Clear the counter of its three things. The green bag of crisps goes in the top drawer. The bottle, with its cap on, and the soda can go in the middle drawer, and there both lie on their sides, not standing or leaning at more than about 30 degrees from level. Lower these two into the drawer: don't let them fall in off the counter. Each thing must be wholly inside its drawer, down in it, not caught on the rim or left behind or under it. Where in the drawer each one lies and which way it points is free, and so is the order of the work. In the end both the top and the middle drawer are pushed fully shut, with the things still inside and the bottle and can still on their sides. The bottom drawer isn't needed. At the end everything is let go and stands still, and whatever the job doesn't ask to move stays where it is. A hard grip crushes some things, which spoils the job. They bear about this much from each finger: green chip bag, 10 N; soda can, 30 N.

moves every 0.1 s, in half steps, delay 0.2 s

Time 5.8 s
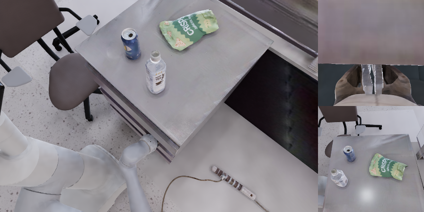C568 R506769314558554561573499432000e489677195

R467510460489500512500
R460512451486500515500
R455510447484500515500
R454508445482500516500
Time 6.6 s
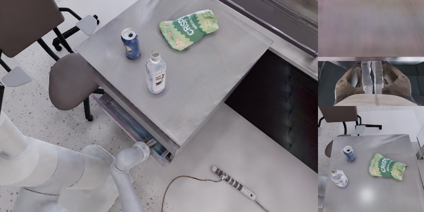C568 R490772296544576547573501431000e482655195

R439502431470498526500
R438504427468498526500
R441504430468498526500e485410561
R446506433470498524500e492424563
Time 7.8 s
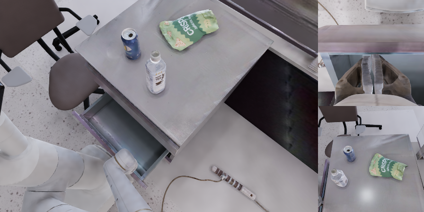C568 R464774269507599508573500432000e477623214

R498502494
R499502496
R499502496
R499500496
R499500496
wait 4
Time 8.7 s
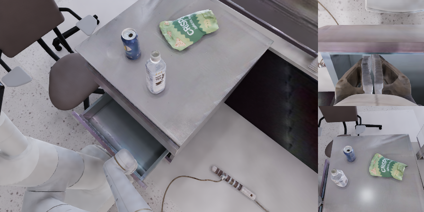C568 R464774269507599508573500432000e477623214

R500486513
R497472526
R501442558498500501500
R503420580
R512396597504496499500
R513382592504496501500
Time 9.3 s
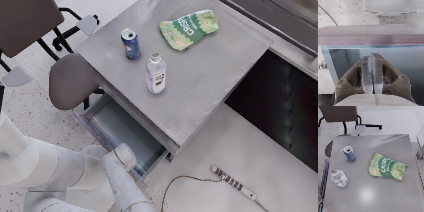C568 R463764276505600504572500431000e470615218

R524366579511494497514
R528360558516494497509
R539356526520496496517
R543356506522494496511
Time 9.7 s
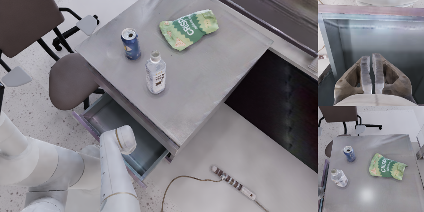C568 R464740289501600509576506435011e450601218

R550356485524498497519
R549358475527498498514
R551360468529498498520e365482482
R551362468526496496514e393488492
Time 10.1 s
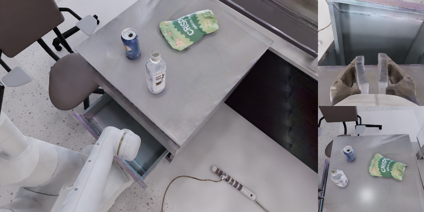C568 R471712288498597526581517443033e421594208

R551362470525494494519
R548362473526494496514
R549362489529494493522
R549362510534492488516
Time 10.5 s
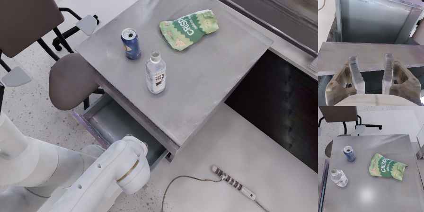C568 R479684282496590543584526453059e404593205

R544374543535490479524
R542384569538490472518
R536404598538490466523
R530422614537492462515
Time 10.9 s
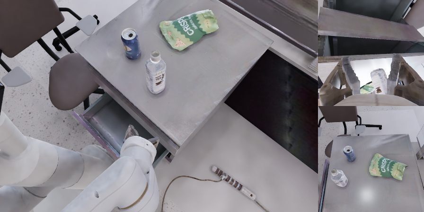C568 R487659291503576565591524467091e400594203

R519442613531494464517
R515456604526496467511
R509470577518496478510
R502480556512496484505
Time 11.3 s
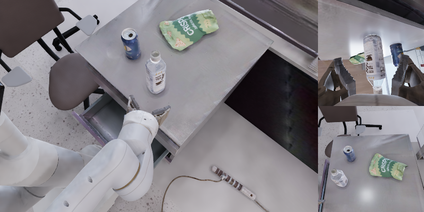C568 R493646314518556581596505474115e402595203

R502488529505496490500
R499494511
R501496504
R501494504
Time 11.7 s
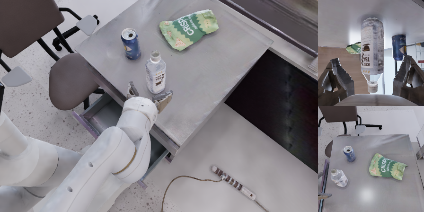C568 R493644320520551584597501477120e404596203

R502494501
R502494501
R501494502
R501496502
hold
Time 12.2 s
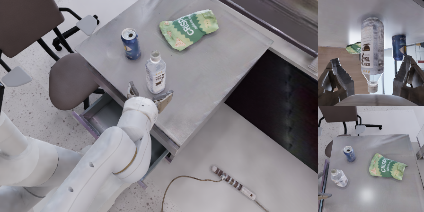C568 R494643321520550584597500477120e405596202

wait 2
R503508516
R505518532
R507530550500500500495
R508538562500500500495
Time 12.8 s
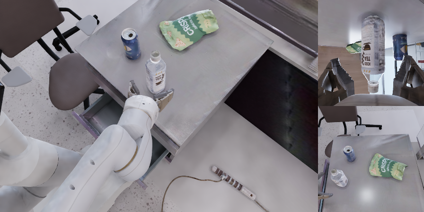C568 R495644324521550584597500476120e409596203

R504536561500498500487
R502532554500496500487
R501522537498498501487
R500516527498498501490
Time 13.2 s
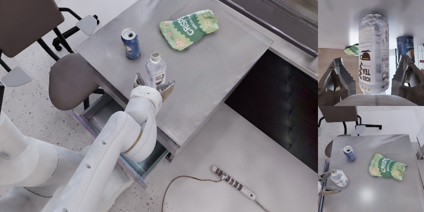C568 R497651334521549584597500476105e419595205

R498506515499498498487
R497504505500498500487
R500502500500500500487
R500502500500500500487
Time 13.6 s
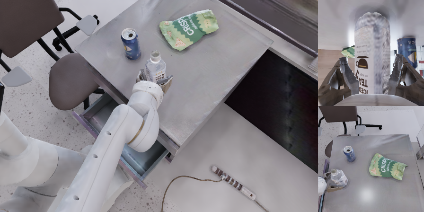C568 R497653338520550584597500477086e424595207

R500502500500500500487
R499502498500500500487
R499502498500500500487
R500502500500500500487
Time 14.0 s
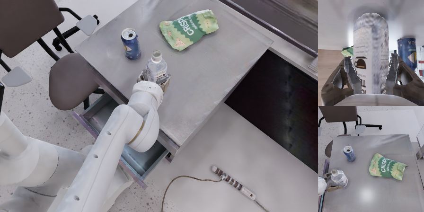C568 R497653338520550584597500477073e424595207

R500502500500502500494
R499500498500502500494
R499500498500500500494
R500500500500500500504
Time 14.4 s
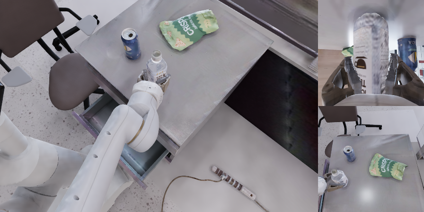C568 R497653338520550584597500476072e424595207

hold
hold
R498482494
R495464491
R497438468497510505500
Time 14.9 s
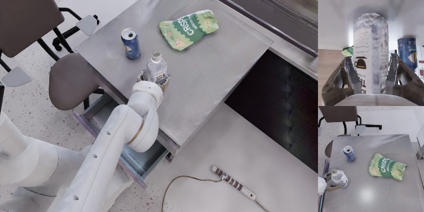C568 R497653338520550584597500477072e422595207

R496422445496518507500
R503448407490536516500
R509486378483552526500
R513508364479558527500
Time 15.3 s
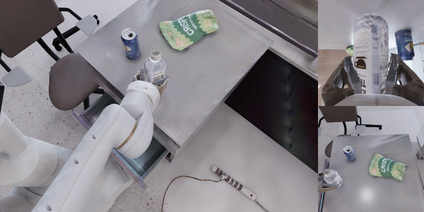C568 R495642326525556579593509464072e406591210

R510516366479558527500
R508524368479558527500
R506526373480558529500
R494538391483554532500
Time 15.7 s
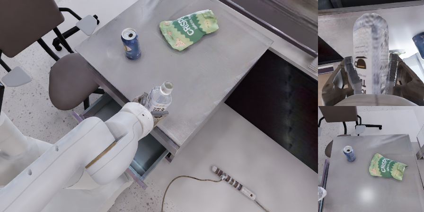C568 R497646298539574555565520427072e386587217

R487544410485552534500
R471570440486550538500
R457590469491548540500
R442606507495538539500
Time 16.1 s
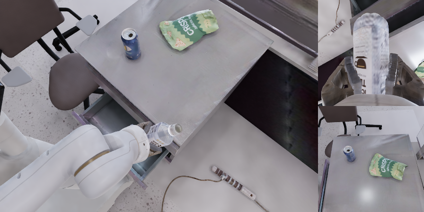C568 R495656279536588532529522407072e383587218

R437610534498530536500
R433612549502524535500
R433610554503522532500
R433610556503522532500
